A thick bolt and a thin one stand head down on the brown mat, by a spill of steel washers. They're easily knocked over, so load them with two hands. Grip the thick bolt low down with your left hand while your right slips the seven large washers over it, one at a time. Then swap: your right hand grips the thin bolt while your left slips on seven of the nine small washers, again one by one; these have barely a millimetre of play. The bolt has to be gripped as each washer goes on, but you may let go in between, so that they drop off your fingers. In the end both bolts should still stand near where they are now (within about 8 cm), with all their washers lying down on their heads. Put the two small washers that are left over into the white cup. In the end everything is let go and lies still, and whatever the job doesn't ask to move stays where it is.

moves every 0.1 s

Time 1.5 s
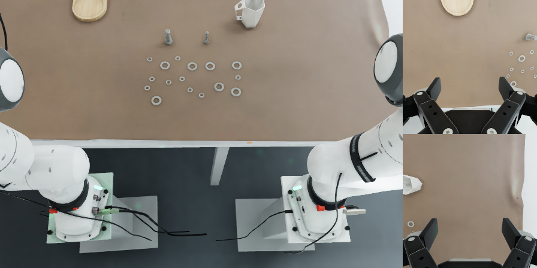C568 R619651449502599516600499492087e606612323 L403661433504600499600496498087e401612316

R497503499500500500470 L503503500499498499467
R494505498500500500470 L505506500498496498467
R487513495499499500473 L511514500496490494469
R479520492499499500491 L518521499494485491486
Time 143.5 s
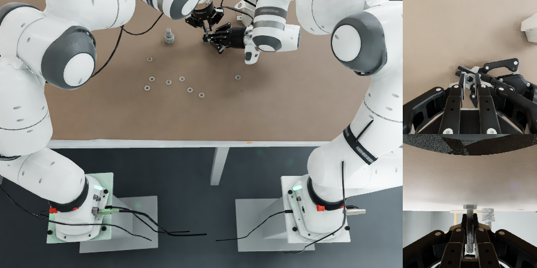C568 R507741442415542533464501407010e595627353 L511729442519597514598480506018e426628346

R501506498 L493482495
R501506498 L492484494
R501506498 L492486494
R501506498 L492486494
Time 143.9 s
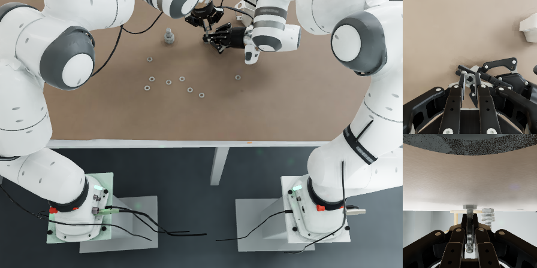C568 R507741442415541533464501407010e595627353 L511728442518597514598481506018e426628345

R501506498 L493487495
R501506498 L495491497
R501506498 L497496498
R501506498 L498501499
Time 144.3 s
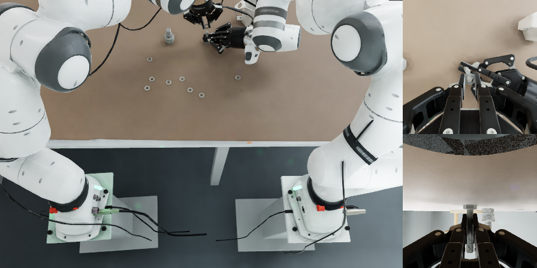C568 R507741442415541533464501407010e595627353 L509724441517597514598482506018e425626344

R501506498 L499504499
R501506498 L500504499
R501506498 L500503500
R501506498 L501502501
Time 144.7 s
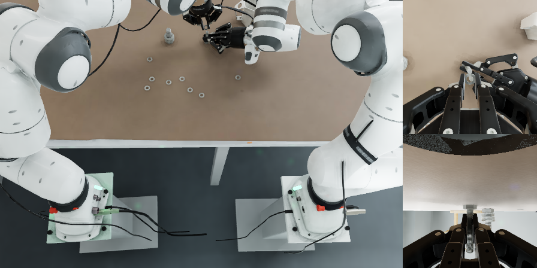C568 R507741442415541533464501407010e595627353 L509725441517598513598482506018e425626344

R501506498 L502501501
R501506498 L502500502
R501506498 L502500502
R501506498 L502500502
R501506498 L502500502
R501506498 L503503502
R501506498 L503506503
R501506498 L503509503
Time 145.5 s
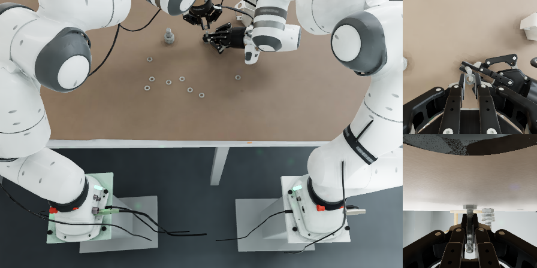C568 R507741442415541533464501407010e595627353 L509725441517598514598482506018e425626344

R501506498 L503512503
R501506498 L503513503
R501506498 L503514503
R501506498 L503513503
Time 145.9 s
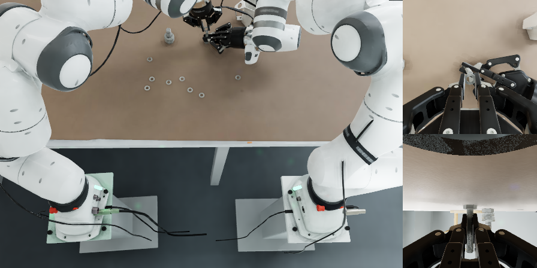C568 R507741442415541533464501407010e595627353 L509728441517598514598482506018e425627344

R501506498 L503512503
R501506498 L503510503
R501506498 L503509503
R501506498 L503509503
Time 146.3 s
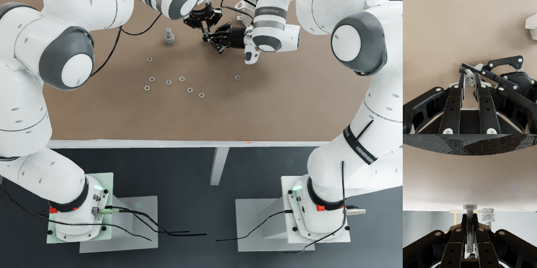C568 R507741442415541533464501407010e595627353 L509730441518598513598481506018e426628345

R501506498 L503508503
R501506498 L504508504
R501506498 L505508505
R501506498 L505508505
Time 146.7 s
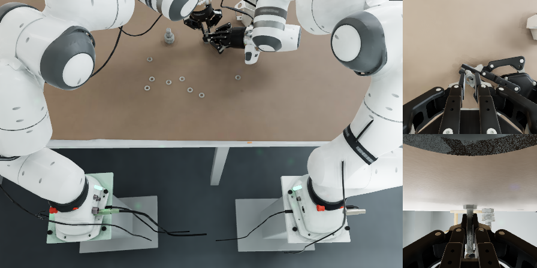C568 R507741442415541533464501407010e595627353 L510731441518598513598481506018e426628346

R501506498 L506508506
R501506498 L504508505
R501506498 L503508503
R501506498 L503508503
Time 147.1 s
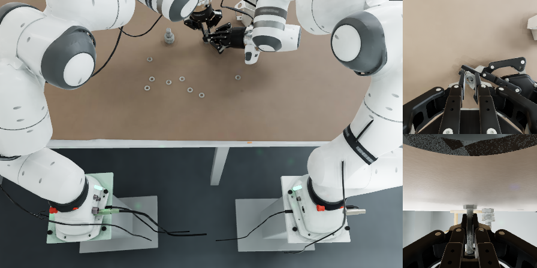C568 R507741442415541533464501407010e595627353 L510732441518597513598481506018e426629346

R501506498 L503508502
R501506498 L503508502
R501506498 L503507502
R501506498 L503507502
R501506498 L503507502
R501506498 L502507502
R501506498 L502507501
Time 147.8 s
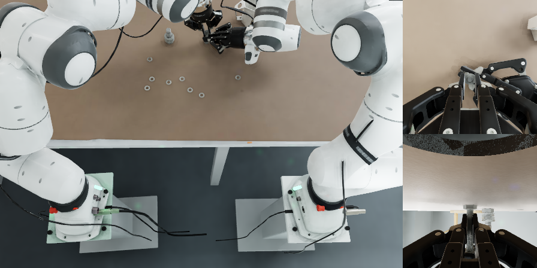C568 R507741442415541533464501407010e595627353 L510733442518597514598481506018e427629347

R501506498 L501504501
R501506498
R501506498 L501498501
R501506499 L501497501
